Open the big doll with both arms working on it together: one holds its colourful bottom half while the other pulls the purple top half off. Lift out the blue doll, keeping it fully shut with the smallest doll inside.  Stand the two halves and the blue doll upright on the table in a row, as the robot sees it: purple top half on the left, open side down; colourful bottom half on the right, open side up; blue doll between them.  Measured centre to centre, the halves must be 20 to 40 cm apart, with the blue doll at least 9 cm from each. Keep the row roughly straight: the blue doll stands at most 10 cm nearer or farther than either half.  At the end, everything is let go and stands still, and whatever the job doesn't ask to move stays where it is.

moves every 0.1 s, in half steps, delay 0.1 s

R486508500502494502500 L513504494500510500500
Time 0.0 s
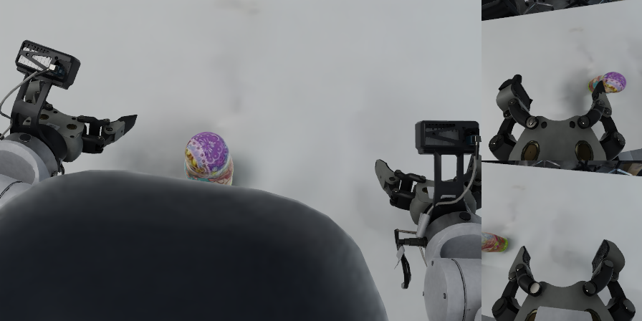C569 R566699327499556583600502500121e558697205 L450695348526556578595501468121e417693229

R472518502506488503500 L527506490500522500500
R454534500509480507500 L531512488498528500500
R439544500509474509500 L530512486498528500500
R457538498505482505500 L519506491500520502500
R457538498507482505500 L519506493502520502500
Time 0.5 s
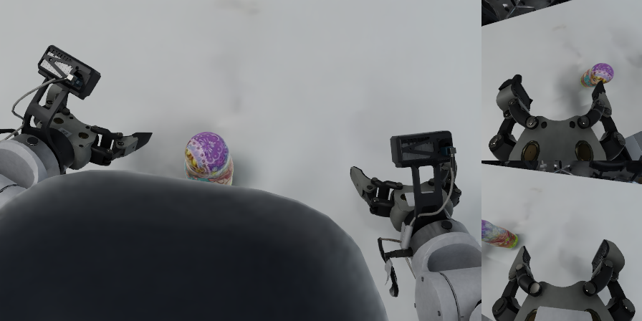C569 R557704329484549586599506515121e558697200 L458697345542557571586500449121e414692230

R443538500511476509500 L529508490500526500500
R455540496505482507500 L523508493498520500500
R455538498507480505500 L523508493500520500500
R443538500511474507500 L533510487500528500500
R457538498507482505500 L525508491500520500500
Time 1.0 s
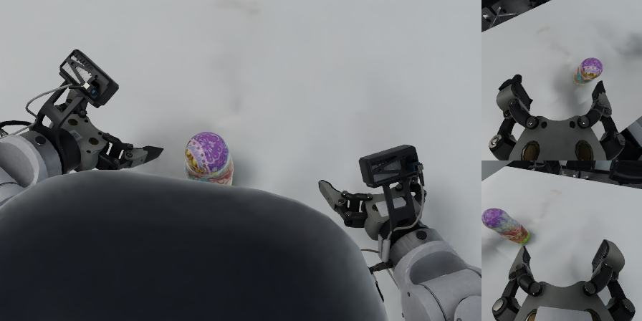C569 R544711329465539585593508535121e560696198 L465699342556557560573500432121e410691233

R456536500507482507500 L523506493500520502500
R442538502511476509500 L532508486500528500500
R456536500507480505500 L525508491500522500500
R458534502507480505500 L525508493500520500500
R448534503513476506500 L533508487500526500500
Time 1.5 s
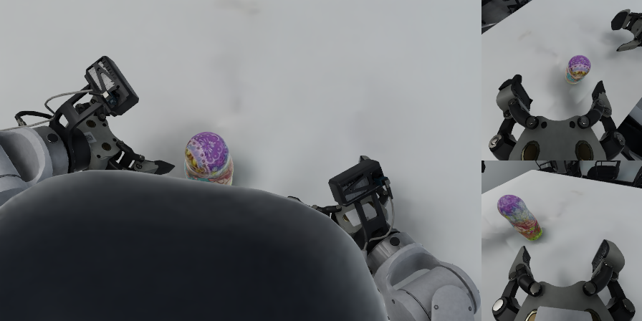C569 R532719329447529580585510552121e562696200 L472701339567557547558500418121e406690238

R456534502509482505500 L525506491500522500500
R464530501505484503500 L519506493500518502500
R464522503506484503500 L519506493500516502500
R468524502506486503500 L519506493500516500500e472484528
R474520502505488503500e524496525 L516506496498514500500e465482527
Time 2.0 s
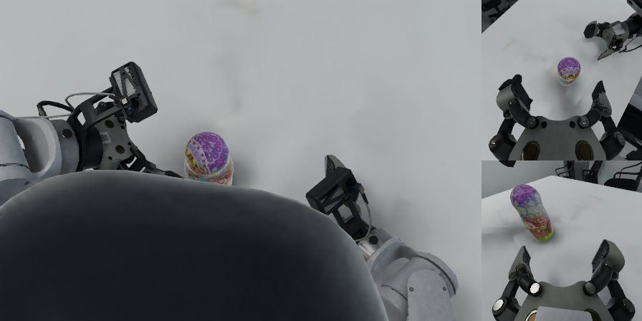C569 R521726330434520572574509566121e564697207 L478702336575557535542500409121e404689244

R480516501502492502500e527494523 L510508497498510502500
R490510499 L508502497
R490508499502496502500 L508502497500506500500
R490508501502494502500 L510502497500510500500e474484520
R488512500502494500500 L512502496500510500500e471480522
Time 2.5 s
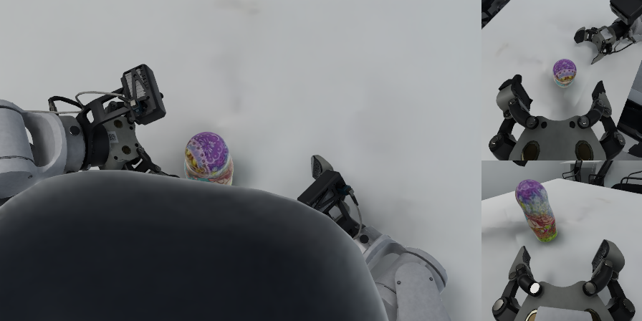C569 R517729330429516569570508571121e567696211 L481703335577557528534499406121e400686248

R488508502502494502500e519494518 L508506497500508502500
R486510500502494502500e521494517 L511504494500508502500
R492510499 L510502497500508500500
R494506499 L506502499e482486515
L500502500e481488509
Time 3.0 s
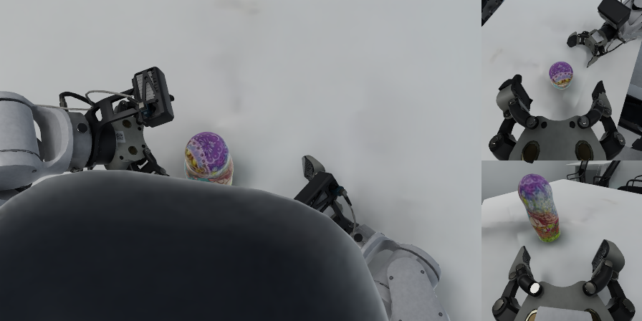C569 R514730330426514566567508574121e570695214 L483704334579557523528499404121e397684252

hold
hold
hold
hold
hold
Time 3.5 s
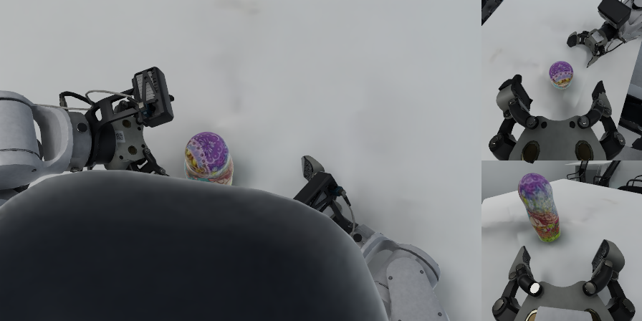C569 R514731330426514566567507574121e570695214 L483704334579557522528500404121e396682253

L508510501500500500495
L515520504500500500495
L527538504500500500486
L535550507500500500489e514502512
L537552505498502500485e508498517
L527548506500502502490
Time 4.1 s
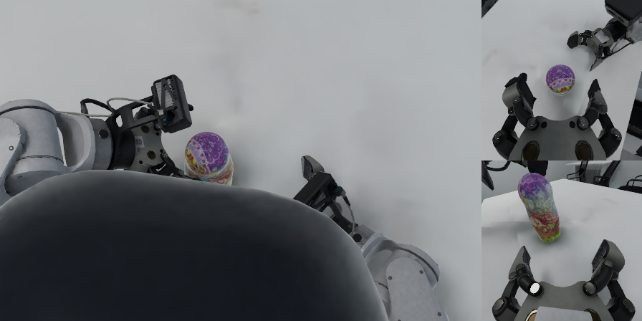C569 R514731330426514566567507574121e569695214 L489712335579557522527500404105e399684254

L521534507500500500482
L516526502498500500486
L508512503500500500460e493492511
L504504501500500500466e489492510
L496502501500500502479
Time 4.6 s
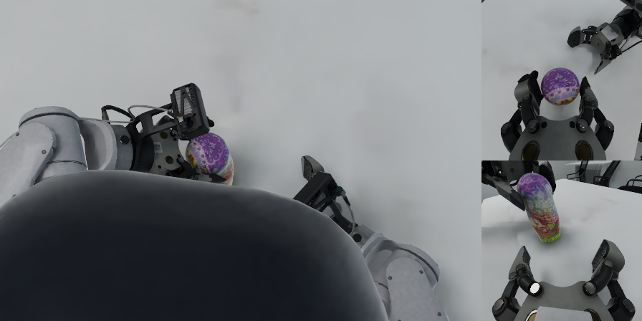C569 R514731330426514566567507574121e569695214 L493718336579557522527499404073e401684256

L496502501500500502482
L496504503500500502482
L498504500500500502482
L498492500
L500480500
L521472505500508500490
L540468511502516498490
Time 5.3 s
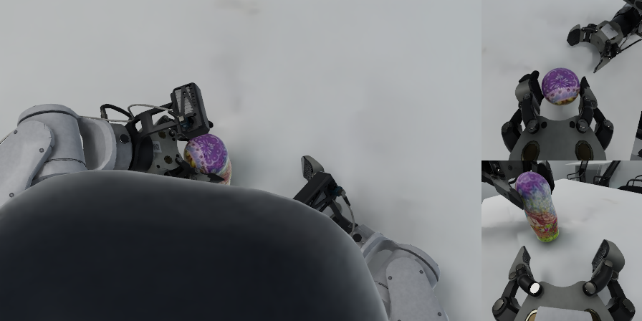C569 R514731330426514566567507574121e569695214 L493717336578559521526499403071e400683258

L532476510501512496490e502480544
L527490508502512498488e498476543
L523504507500514502500
L529498506500512500500
L527494504500510498500
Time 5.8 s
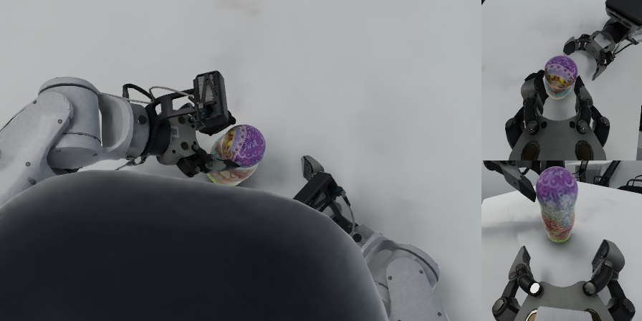C569 R514731330426514566567507574121e569695214 L500714338581558512515500401053e402679267

L521496503500508498500e502480532
L515496504e492476527
L509500505502506502500
L510500503500508500500
L515500504500506500500
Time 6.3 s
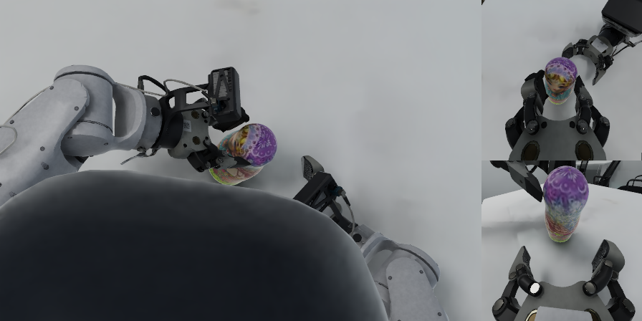C569 R514731330426514566567507574121e569695214 L504714339582557507508500400053e403676273

L517498504500506500500e501480524
L510498501e493476523
hold
hold
hold
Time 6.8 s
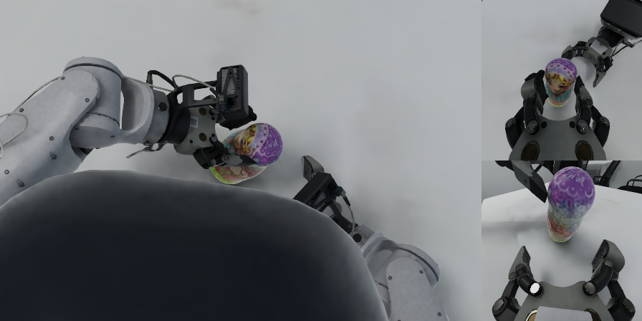C569 R514731330426514566567507574121e569695214 L507714339582557504505500400053e404673277

hold
L492500503
L482502504
L475502505
L473502506e473480506
L473502506e471476508
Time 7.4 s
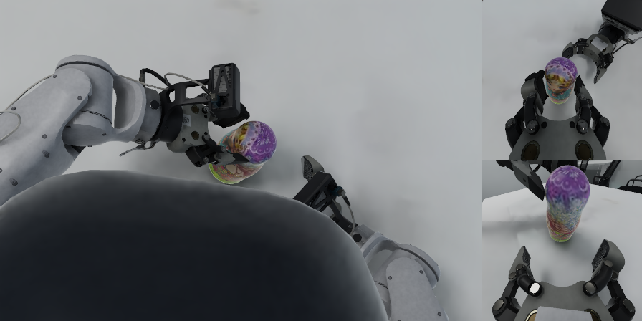C569 R514731330426514566567507574121e569695214 L503714340582557504505500400053e402672277

L473504506
L476504503
L478504503
L480504503e480480505
L482504502e479478509
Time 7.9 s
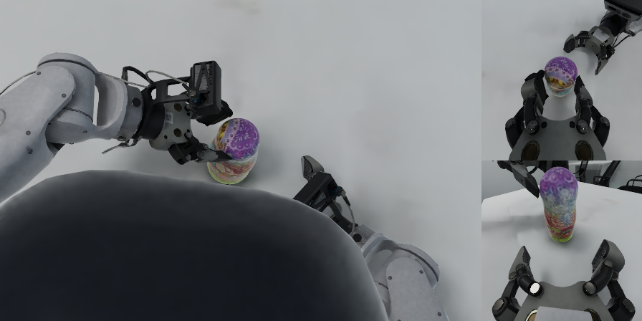C569 R514731330426514566567507574121e569695214 L497715341582557504505500400053e397668277

L484504502
L488502502500500500521
L488502502500500500521
L492502501500500500514
L492502501500500500533e487480508
